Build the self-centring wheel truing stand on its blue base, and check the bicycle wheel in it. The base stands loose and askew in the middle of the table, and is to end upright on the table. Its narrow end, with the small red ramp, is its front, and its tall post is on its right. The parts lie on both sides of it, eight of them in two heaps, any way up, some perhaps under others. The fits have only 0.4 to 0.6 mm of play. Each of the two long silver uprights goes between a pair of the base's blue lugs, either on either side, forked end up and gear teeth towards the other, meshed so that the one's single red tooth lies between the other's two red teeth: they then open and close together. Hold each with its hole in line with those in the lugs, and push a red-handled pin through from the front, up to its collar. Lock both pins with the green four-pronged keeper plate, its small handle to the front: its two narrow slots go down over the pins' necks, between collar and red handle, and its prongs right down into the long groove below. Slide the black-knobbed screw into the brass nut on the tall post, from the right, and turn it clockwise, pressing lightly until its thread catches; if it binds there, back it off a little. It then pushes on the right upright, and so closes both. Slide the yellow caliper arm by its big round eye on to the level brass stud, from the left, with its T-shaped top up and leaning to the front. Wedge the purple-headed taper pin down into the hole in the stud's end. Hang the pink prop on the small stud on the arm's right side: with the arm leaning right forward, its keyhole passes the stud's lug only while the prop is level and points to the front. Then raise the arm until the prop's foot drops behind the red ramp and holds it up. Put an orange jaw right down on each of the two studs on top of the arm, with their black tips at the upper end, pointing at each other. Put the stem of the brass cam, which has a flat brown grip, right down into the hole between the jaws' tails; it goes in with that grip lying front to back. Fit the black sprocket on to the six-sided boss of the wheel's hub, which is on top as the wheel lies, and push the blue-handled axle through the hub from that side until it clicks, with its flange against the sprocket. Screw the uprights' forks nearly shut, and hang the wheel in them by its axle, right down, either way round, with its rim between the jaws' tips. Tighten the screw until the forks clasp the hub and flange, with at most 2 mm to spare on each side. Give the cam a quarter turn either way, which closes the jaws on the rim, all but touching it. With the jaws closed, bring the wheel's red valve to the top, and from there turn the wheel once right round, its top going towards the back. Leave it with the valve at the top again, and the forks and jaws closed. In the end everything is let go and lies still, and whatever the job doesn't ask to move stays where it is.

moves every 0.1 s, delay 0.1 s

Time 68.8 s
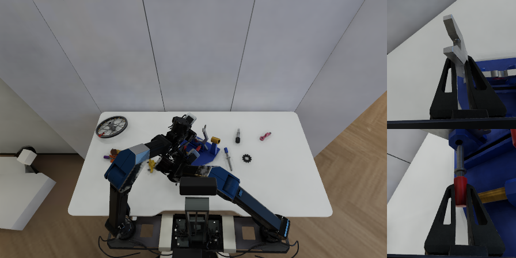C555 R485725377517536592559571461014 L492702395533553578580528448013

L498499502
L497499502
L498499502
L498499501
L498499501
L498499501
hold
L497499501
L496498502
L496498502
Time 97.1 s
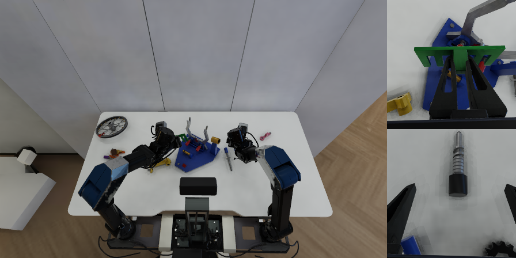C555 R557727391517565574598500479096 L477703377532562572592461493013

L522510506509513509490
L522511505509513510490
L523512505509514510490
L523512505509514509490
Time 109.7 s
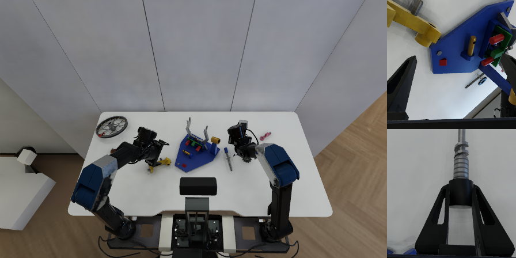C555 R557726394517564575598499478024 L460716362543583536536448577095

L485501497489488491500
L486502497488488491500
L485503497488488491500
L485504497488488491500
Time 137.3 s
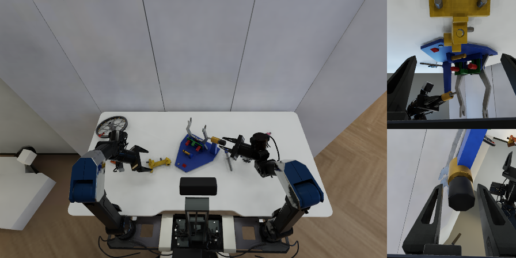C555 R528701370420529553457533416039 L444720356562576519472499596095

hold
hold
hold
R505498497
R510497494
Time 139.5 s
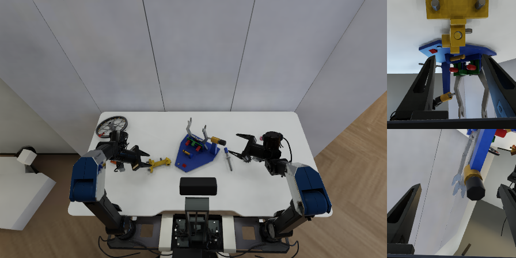C555 R545703370427539556450525417094 L444721357562576520471498596041

R533513521490510496500 L504507500499500500491
R534513520490509496500 L504507500
R534513520490509496500 L503507500
R533513520491510496500 L503508500
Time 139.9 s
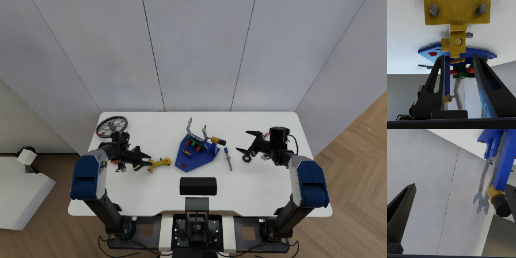C555 R557708377436551558441517421096 L445724358562576520471499596033

R532513520491510496500 L504508500
R533514519490509496500 L504508500
R532513519490509496500 L504508500
R533514519490509496500 L503509500
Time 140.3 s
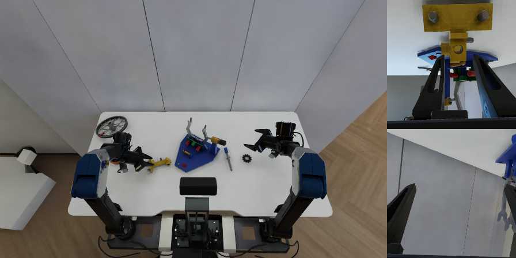C555 R570713384447562558432510427096 L446726358562576520471499596033

R533513519491509496500 L504510500
R532514519491509496500 L504510500
R532514519490509496500 L503506499
R533514519490509496500 L501503499
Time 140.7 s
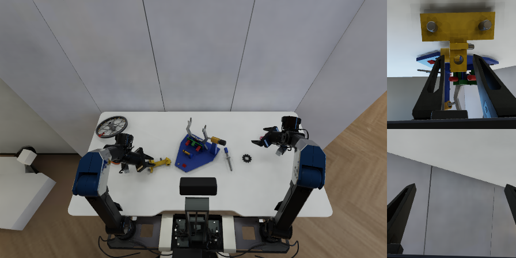C555 R582718390457572555425505434096 L447729358562576520471499596033

R533514519491509496500
R532514519491509496500 L501501499499501500467
R532514519490509496500 L501501500499501500467
R531513518490508497500 L501501499499500500480
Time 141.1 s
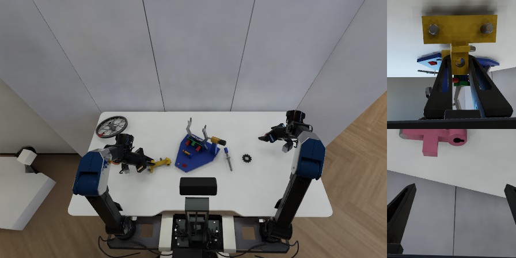C555 R594723396468581549418502443096 L447729358562576519471500596016

R520509513494505498500 L501501500500500500485
R509505507498503499500 L500495500500501500484
R502501502 L500489500501501500484
L500483500
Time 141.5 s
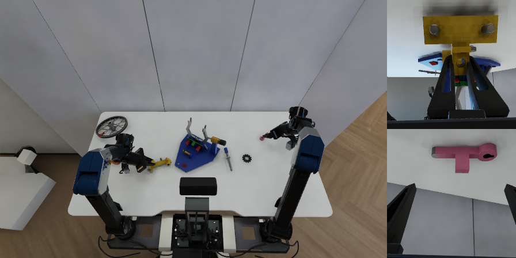C555 R599725399472584546415500447096 L447729357562576517472502596016

L500481502
L500483502
L500486502
L500488501
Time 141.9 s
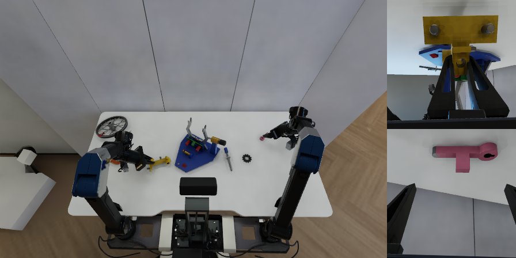C555 R599725399472584546415500447096 L447724358562576517472501596016

L500488501
L500488501
L500488501
L500489501
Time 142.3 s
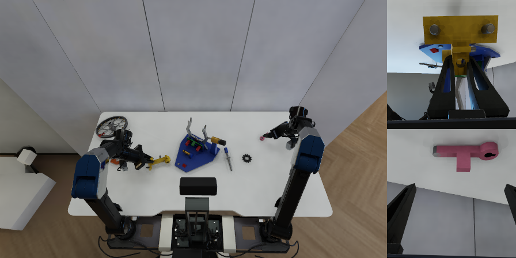C555 R599725399472584546415500448096 L447721358562576517472502596016

L500491501
L500494501
L500496501
L500496500
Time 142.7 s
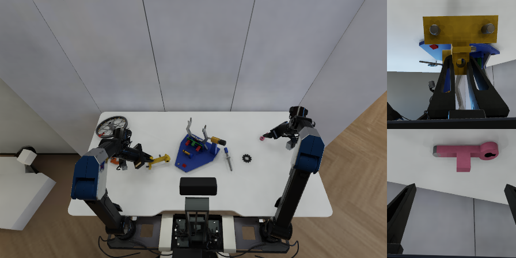C555 R599725399472584546415500448096 L447719358562576517472501596016

L500497500
L500497500
hold
hold
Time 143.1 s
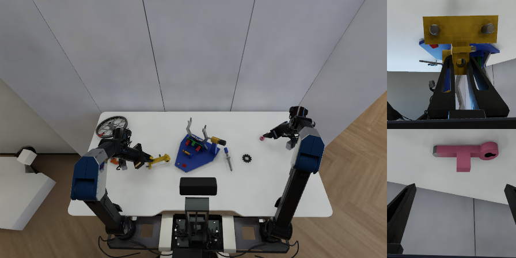C555 R599725399472584546415500448096 L447718358562576518472500596016

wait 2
L502495501505504504490
L505489502510508508490
L508485503514511510490
L509484503514511510490
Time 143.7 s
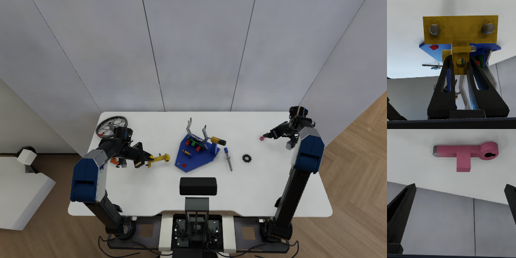C555 R599725399472584546415500448096 L448716359557579521481487597016

L509486502514511509490
L509486502514511509490
L508487503514510510490
L509487504514510510490
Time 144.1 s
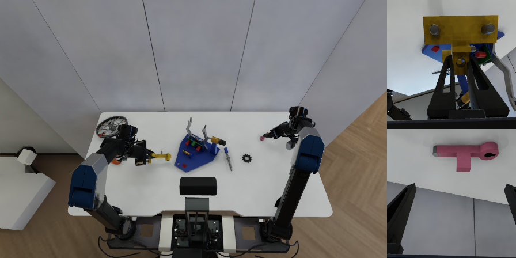C555 R599725399472584546415500448096 L450711360549582529498468595016

L509488503514511509490
L509489502514511509490
L509490502514511509490
L509491502514511509490
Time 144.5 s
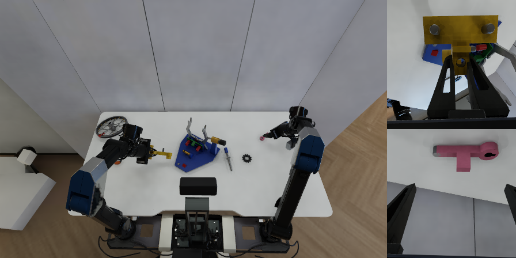C555 R599725399472584546415500448096 L453708361543582537518452586016

L509492502513511510490
L509493502513510510490
L509494502513510509490
L509495502513511509490
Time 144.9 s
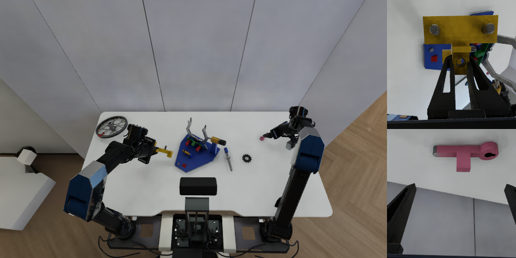C555 R599725399472584546415500448096 L456705363538580547537441572016

L508497501513511510490
L509497502513510510490
L509497501513510509490
L509498501513511509490
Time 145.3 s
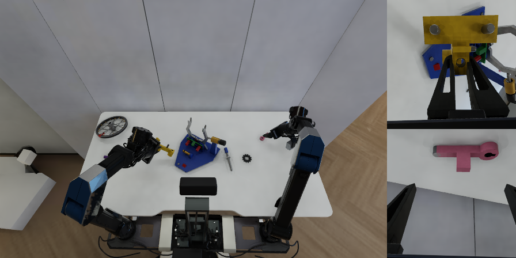C555 R599725399472584546415500448096 L458703364535576556555436553016

L508499501513511509490
L508500502513510509490
L508500502513510509490
L508501501513510510490
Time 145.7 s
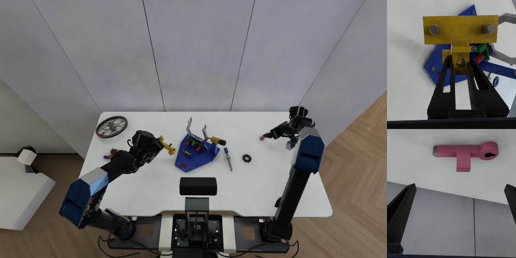C555 R599725399472584546415500448096 L461703365534569564570436532016

L508502501513510510490
L509503501513511509490
L509505502513510509490
L508507502512510510490
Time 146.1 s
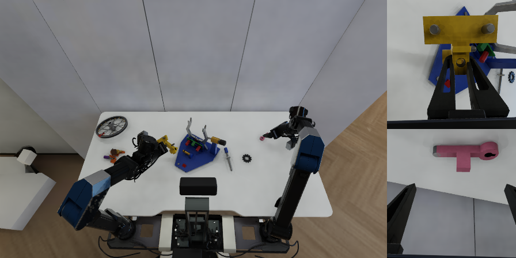C555 R599725399472584546415500448096 L464704366535561571582443509016

L508508502512510510490
L508508502512510510490
L508509502512510510490
L508510502512510510490
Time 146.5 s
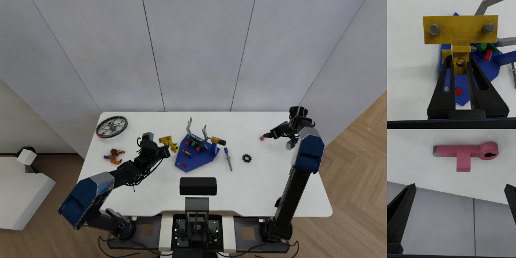C555 R599725399472584546415500448096 L467704367538551577588455486016

L508512502512510509490
L508512501512510509490
L508513501512510510490
L508514502512510510490
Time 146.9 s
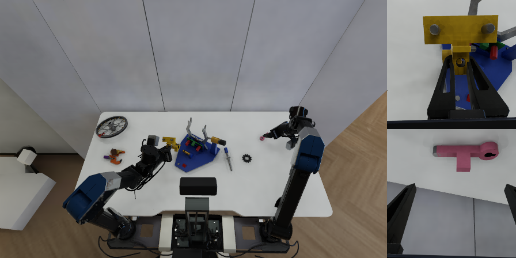C555 R599725399472584546415500448096 L469707368543542580590472467016

L508516502511510510490
L507518502511510510490
L506518502509509509490
L504518502507507507490
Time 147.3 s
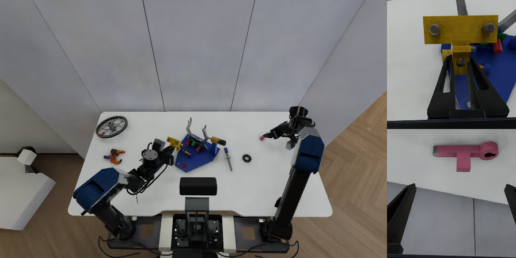C555 R599725399472584546415500448096 L473710369550534580586491450016

L502515502505504505490
L500514502502502503490
L500512501
L500511501501501501490
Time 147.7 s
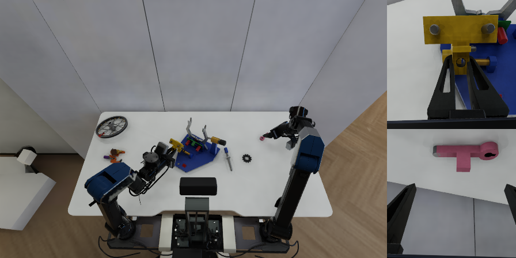C555 R599725399472584546415500448096 L473715370551532579584498446016

L500511500
L500511500500501502490
L499508500
L499504500
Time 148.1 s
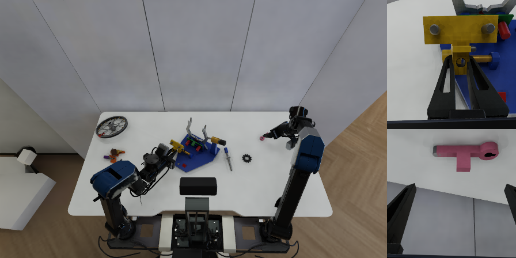C555 R599725399472584546415500448096 L474718370552533579584500445016

hold
hold
hold
L500501499500500499490
L501501498500501498490
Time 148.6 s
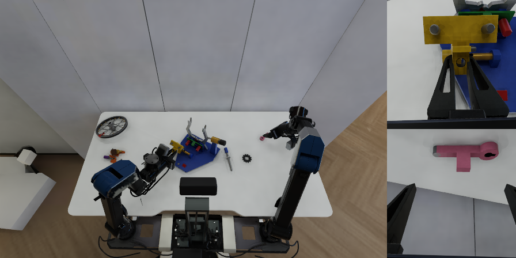C555 R599725399472584546415500448096 L473718370552532579584500445016

L502501497
L503501497
L504501497
L505501497
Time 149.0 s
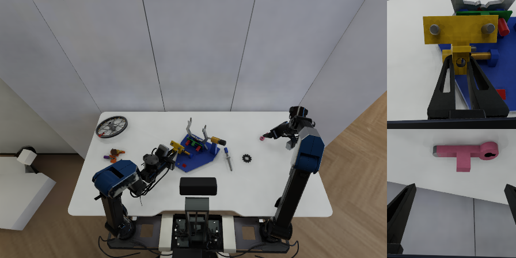C555 R599725399472584546415500448096 L474719369553532579583499444016

L506500496
L507500495
L507500496
L508500495
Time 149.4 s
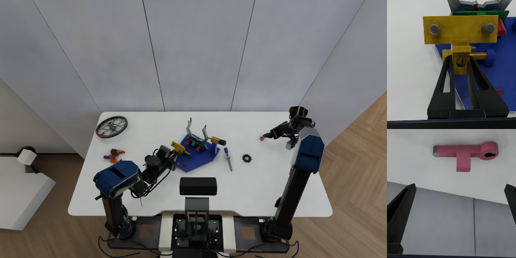C555 R599725399472584546415500448096 L476719368553532579583499445016

L508501494
L508501494
L509501494
L509501494
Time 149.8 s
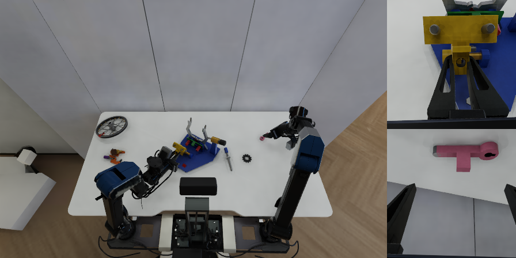C555 R599725399472584546415500448096 L478719367553532579583499445016

L508501495
L508501495
L509501494
L508501495
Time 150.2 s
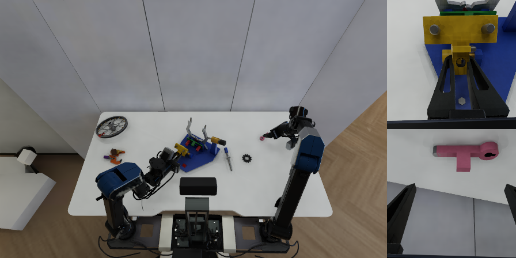C555 R599725399472584546415500448096 L480719365552532579583499445016

L508501495
L508501495
L508501495
L508501495
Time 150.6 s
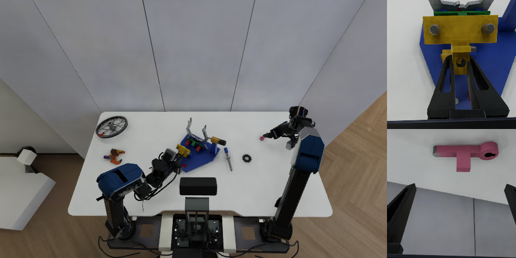C555 R599725399472584546415500448096 L482719364553532579583499445016

L508500494
L508500495
L506501496
L503501498
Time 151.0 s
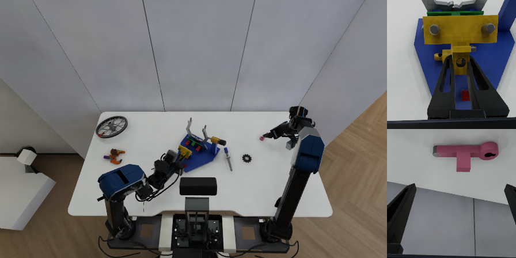C555 R599725399472584546415500448096 L484719362553532579583500445016

L503501498
L503500498
L503500498
L502500499
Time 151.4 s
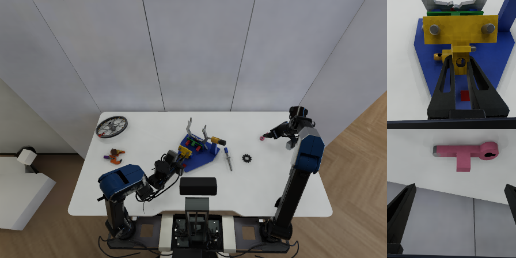C555 R599725399472584546415500448096 L484719362552532579584500445016

L502500499
L502500499
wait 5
L501500500
L501500500500500500490
L500499500500500500514
L500499500500500500512
L499500501500499500510
L496501503
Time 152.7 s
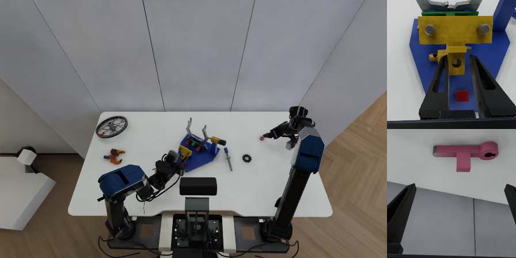C555 R599725399472584546415500448096 L485718362554532578583498444026

L496501503
L496500503
L493498497
L490496492
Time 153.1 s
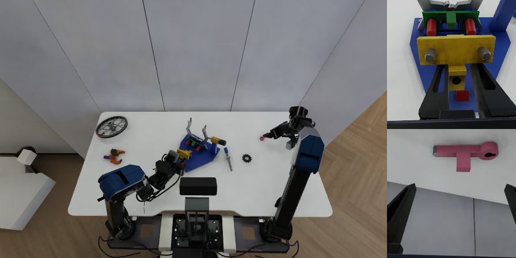C555 R599725399472584546415500448096 L485718362553532579583499445026

L492496492
L493496492
L494497493
L494497492
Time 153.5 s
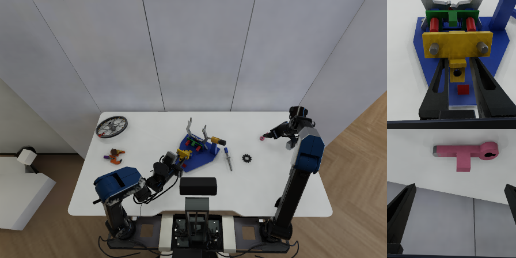C555 R599725399472584546415500448096 L483717359553532579583499445026

L494497493
L493498493
L493498493
L494498494
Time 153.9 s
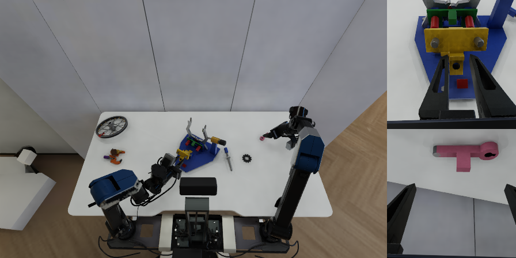C555 R599725399472584546415500448096 L481716356553531579583499445026

L496499496
L497500499
L498501499
L498501500
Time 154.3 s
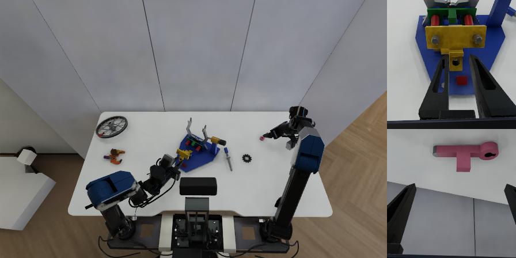C555 R599725399472584546415500448096 L480715356553531579583499445026

L498501500
L498501500
L498501500
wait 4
L485502503499505506540
L471504505497509511540
